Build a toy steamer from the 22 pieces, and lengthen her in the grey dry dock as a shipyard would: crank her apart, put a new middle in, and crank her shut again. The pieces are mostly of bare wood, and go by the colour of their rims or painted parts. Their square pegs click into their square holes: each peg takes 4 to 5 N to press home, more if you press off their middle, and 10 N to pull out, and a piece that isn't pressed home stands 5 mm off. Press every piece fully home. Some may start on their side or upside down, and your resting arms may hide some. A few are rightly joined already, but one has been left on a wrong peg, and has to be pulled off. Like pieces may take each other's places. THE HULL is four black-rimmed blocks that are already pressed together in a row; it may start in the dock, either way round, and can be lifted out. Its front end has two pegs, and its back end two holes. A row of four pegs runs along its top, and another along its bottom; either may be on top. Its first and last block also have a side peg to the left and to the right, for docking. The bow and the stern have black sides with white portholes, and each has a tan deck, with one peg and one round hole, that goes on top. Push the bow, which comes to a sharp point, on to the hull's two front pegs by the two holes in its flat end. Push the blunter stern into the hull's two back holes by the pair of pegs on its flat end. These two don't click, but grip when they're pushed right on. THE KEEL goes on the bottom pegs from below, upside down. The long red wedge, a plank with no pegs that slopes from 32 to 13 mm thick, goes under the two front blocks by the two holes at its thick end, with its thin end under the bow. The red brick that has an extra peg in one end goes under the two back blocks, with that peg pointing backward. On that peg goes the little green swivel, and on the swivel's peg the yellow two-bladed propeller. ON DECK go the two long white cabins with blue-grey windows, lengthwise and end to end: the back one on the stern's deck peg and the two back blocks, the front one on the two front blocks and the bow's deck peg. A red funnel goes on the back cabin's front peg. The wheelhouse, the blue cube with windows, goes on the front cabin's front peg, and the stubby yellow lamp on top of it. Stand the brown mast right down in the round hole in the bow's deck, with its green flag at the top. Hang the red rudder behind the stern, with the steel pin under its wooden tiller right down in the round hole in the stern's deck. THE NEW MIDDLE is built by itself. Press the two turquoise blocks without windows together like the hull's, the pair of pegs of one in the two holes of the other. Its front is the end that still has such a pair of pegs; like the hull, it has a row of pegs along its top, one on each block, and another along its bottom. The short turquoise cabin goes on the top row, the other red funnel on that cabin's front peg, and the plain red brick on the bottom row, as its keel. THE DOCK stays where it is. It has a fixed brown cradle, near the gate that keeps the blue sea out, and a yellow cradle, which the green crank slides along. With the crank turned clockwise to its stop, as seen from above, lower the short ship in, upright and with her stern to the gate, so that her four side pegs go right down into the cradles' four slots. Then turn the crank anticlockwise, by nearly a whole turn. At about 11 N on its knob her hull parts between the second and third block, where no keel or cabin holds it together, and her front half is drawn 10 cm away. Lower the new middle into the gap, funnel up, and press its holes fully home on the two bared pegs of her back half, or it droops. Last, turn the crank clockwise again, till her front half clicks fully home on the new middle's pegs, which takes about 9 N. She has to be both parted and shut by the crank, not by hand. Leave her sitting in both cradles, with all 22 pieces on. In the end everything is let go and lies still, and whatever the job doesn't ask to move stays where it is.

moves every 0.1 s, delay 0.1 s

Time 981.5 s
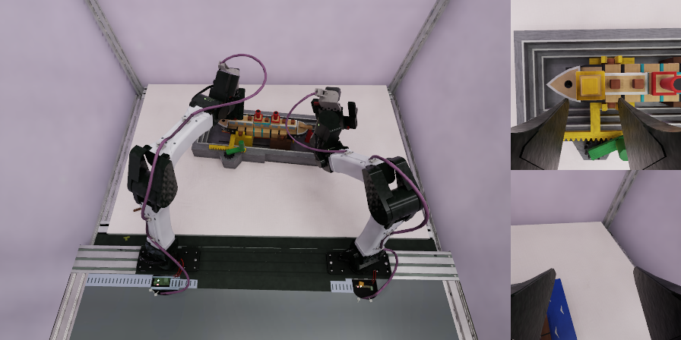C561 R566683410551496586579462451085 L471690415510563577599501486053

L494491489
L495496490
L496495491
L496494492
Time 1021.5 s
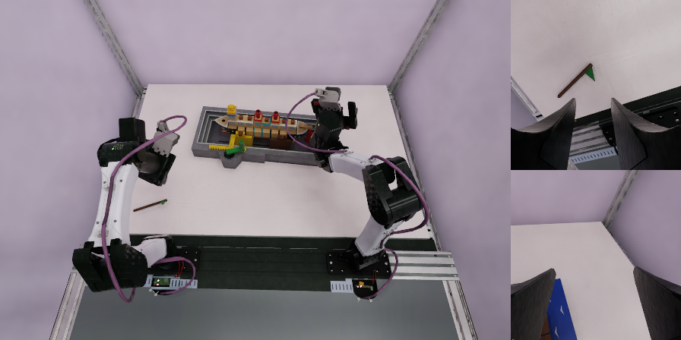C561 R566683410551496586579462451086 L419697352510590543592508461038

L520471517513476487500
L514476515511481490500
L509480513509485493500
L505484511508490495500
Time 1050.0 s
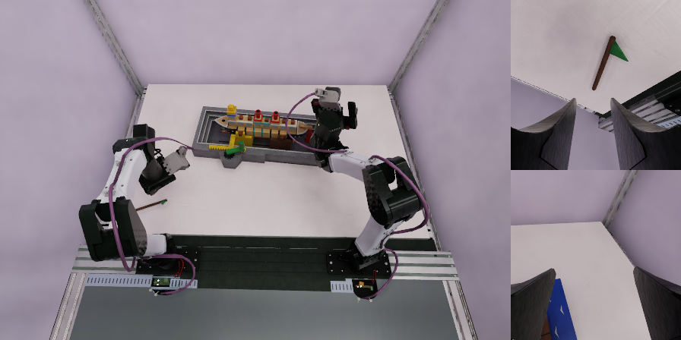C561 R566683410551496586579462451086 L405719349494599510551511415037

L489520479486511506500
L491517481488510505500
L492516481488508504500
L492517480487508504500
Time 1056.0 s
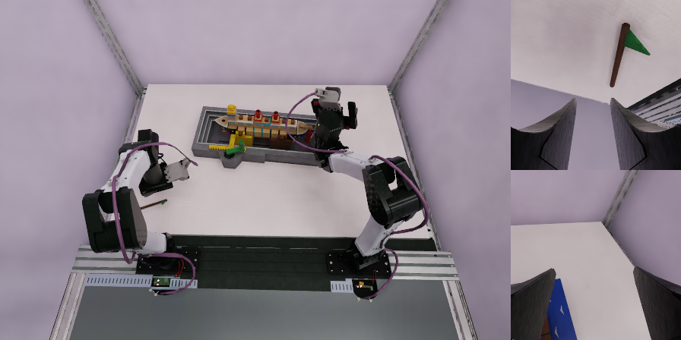C561 R566683410551496586579462451086 L399724350484599505535510407037

L501510478490501500500
L501511476489501500500
L500510478490501500500
L500510479491501500500
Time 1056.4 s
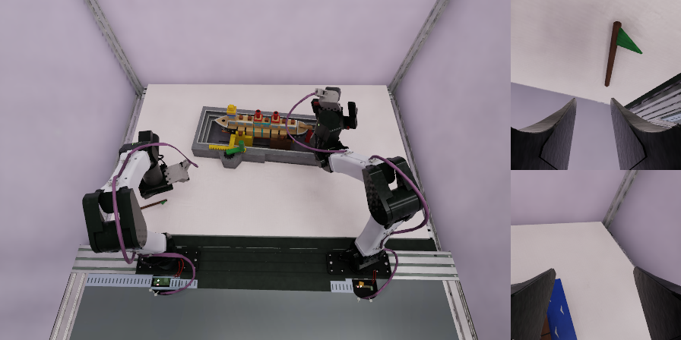C561 R566683410551496586579462451086 L399725348485599502535507407037

L500509482492501500500
L500509483492501500500
L500508484493501500500
L500508485493501500500
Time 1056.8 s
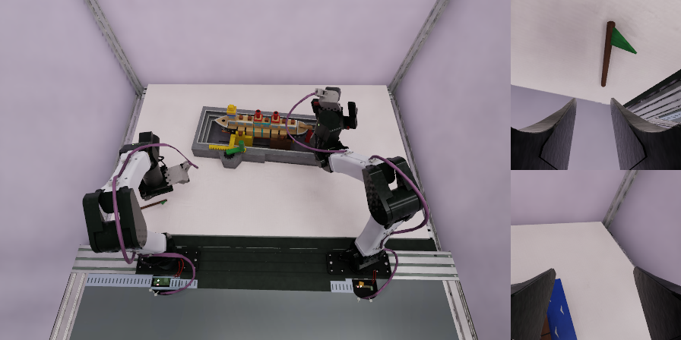C561 R566683410551496586579462451086 L400725347485599501535506406037

L500508485493501500500
L500508485493501500500
L500508485493501500500
L500508485493501500500
L499506486494501500500
L499503491496501500500
L499501496
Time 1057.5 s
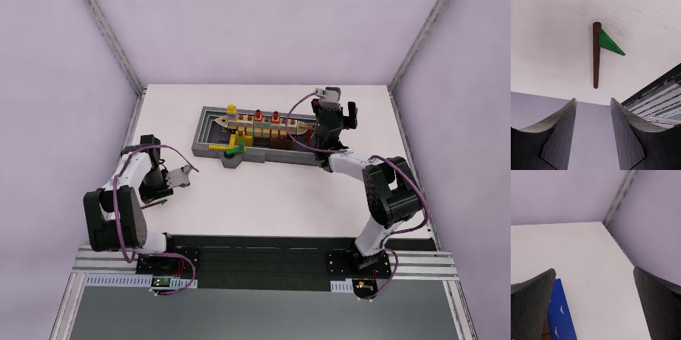C561 R566683410551496586579462451086 L400727343485599496534501406037

L499500498
hold
hold
L499500498
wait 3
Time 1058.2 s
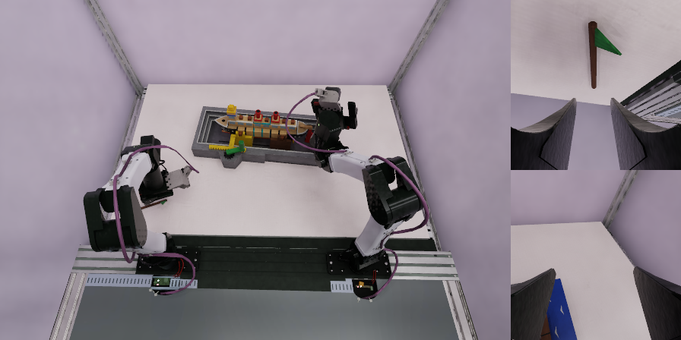C561 R566683410551496586579462451086 L400728343485599495533500406037

hold
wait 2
L498508500
L497516500
L496523500
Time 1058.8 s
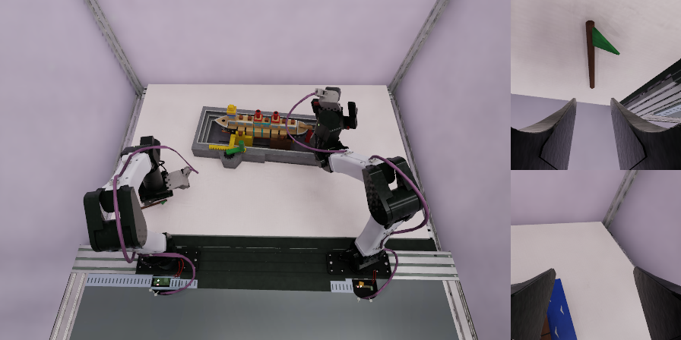C561 R566683410551496586579462451086 L399729341485599493534499406037

L496523504
L496520508503501501500
L496514511504501501500
L497512511504501501500
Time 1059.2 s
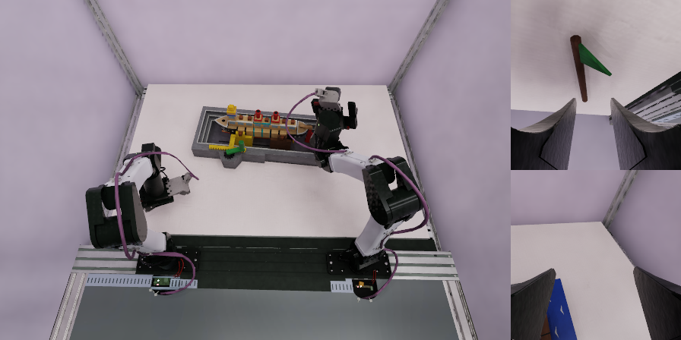C561 R566683410551496586579462451086 L399735340485599492534497406037

L497511510504500501500
L497511508503500501500
L497511507
L497510507
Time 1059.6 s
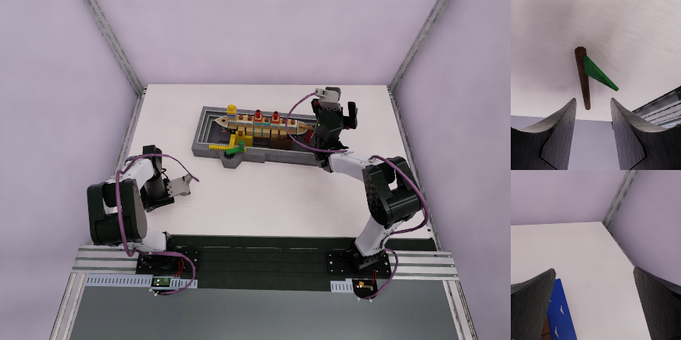C561 R566683410551496586579462451086 L398738340485599493534498406037

L497509507
L498506507
L498504507
L499503506
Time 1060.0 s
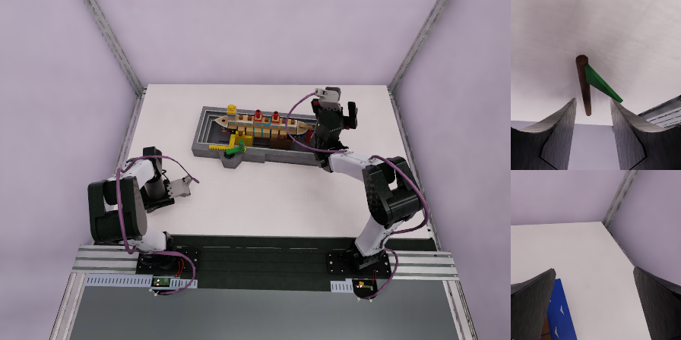C561 R566683410551496586579462451086 L398740341484599493534499406037

L499503505
L499502505
L499502505
L499502505
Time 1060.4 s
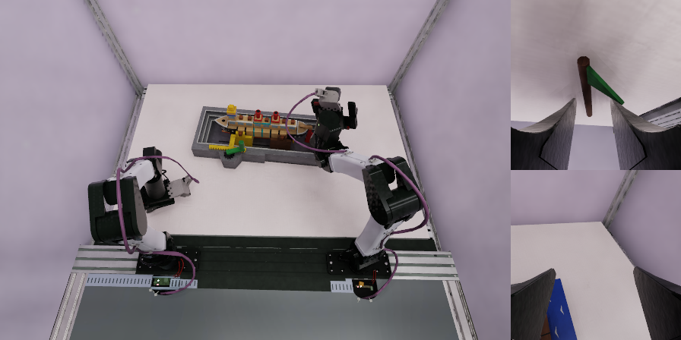C561 R566683410551496586579462451086 L397740341484599494533499406037

L499502505
L499502505
L499502505
L499502505
L499501504
L500500503
L500500503
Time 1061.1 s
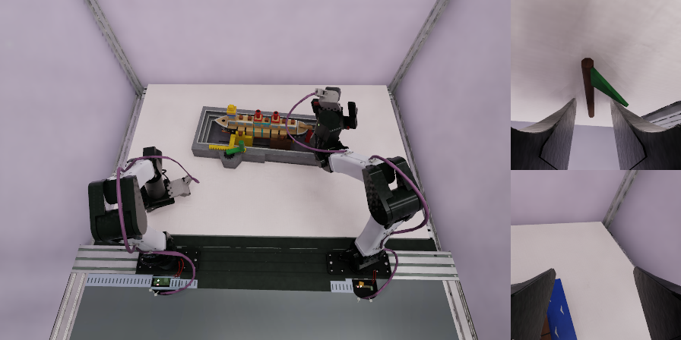C561 R566683410551496586579462451086 L397741341484599495533500406037

hold
hold
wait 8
L501500501501500499463
L501500501501500499463
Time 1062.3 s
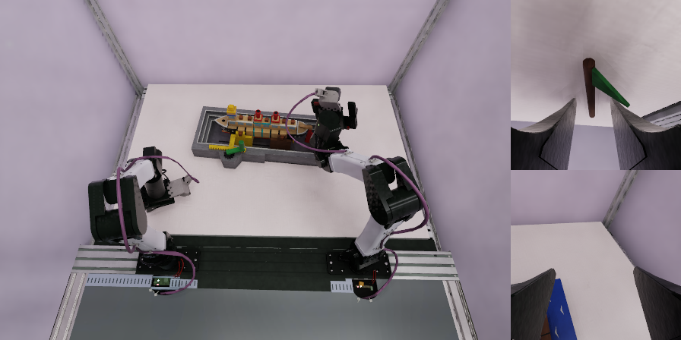C561 R566683410551496586579462451086 L397741341484598494533500406024

L501500501500500499476
L502500500500500499494
L502500500500500499494
L502500500500500499494
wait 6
L501493500
L500486500
L502474502
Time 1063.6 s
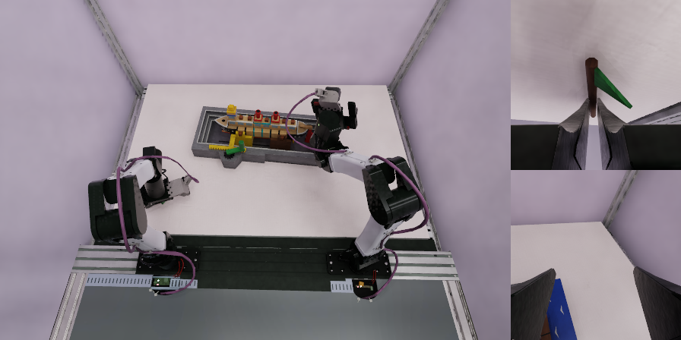C561 R566683410551496586579462451086 L397740342484599495533500406007

L503462504501500499494
L511457512504500494494
L519457518505500489494
L528466522506499484494
